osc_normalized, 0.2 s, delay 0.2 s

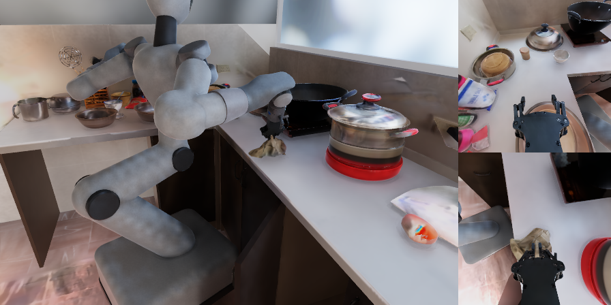R 249 -321 98, 39 44 -81, 87 -47 17, 10. L 254 445 191, 76 -26 -60, -34 -94 -2, 70. Camera -516 -1011 501, 57 71 -42, 78 -63 0

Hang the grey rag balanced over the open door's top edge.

[-0.015, -0.004, 0.037, 0.016, 0.014, -0.002, 1.00, 0.000, 0.000, 0.000, 0.000, 0.000, 0.000, -1.00]
